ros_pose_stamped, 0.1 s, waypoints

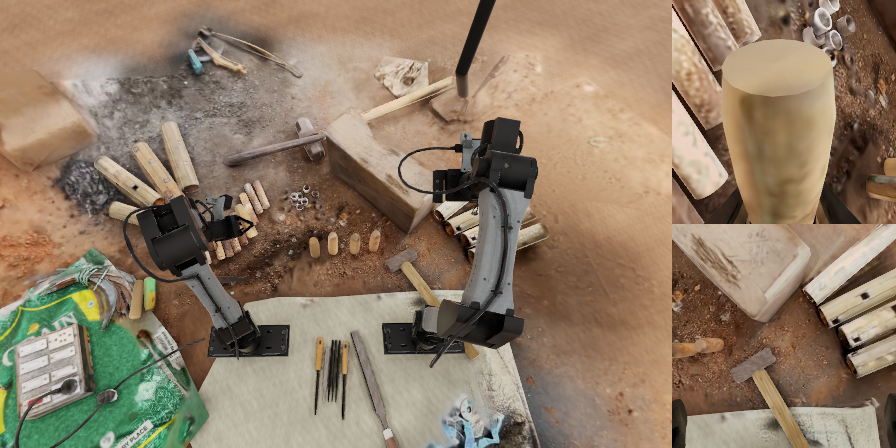R 268 -280 403, 45 -2 -89, -3 -100 0, 98. L 354 279 85, 46 -61 -65, -14 -77 62, 30. Camera -158 -1 1064, 46 0 -89, -2 -100 0
right_pose: {position: {x: 0.2678, y: -0.2795, z: 0.4028}, orientation: {x: 0.973, y: -0.017, z: 0.230, w: 0.005}}
right_gripper: {position: 0.0982}
left_pose: {position: {x: 0.3542, y: 0.2786, z: 0.0853}, orientation: {x: 0.907, y: 0.018, z: 0.249, w: 0.339}}
left_gripper: {position: 0.0301}

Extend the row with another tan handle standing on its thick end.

right_pose: {position: {x: 0.2679, y: -0.2794, z: 0.4031}, orientation: {x: 0.973, y: -0.017, z: 0.231, w: 0.005}}
left_pose: {position: {x: 0.3492, y: 0.2422, z: 0.1077}, orientation: {x: 0.871, y: -0.120, z: 0.325, w: 0.348}}
left_gripper: {position: 0.0154}
